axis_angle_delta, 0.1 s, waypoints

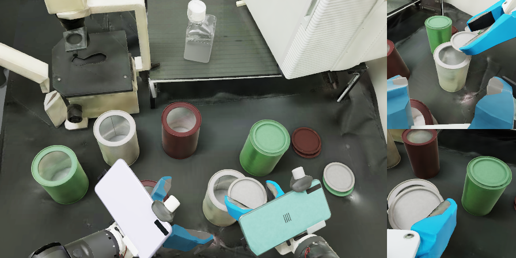R 237 -212 184, 76 22 -61, 27 -96 -1, 82. L 211 -65 202, 37 -74 -56, -89 -45 0, 94. Camera 21 -6 923, 46 -13 -88, -15 -99 7

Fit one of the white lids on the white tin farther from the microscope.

right position: 0.7 0.9 -0.6; rotation: -0.65 0.14 -0.75 0.3; gripper: 7.6
left position: 0.0 0.0 0.0; rotation: 0.58 0.18 -0.80 0.5
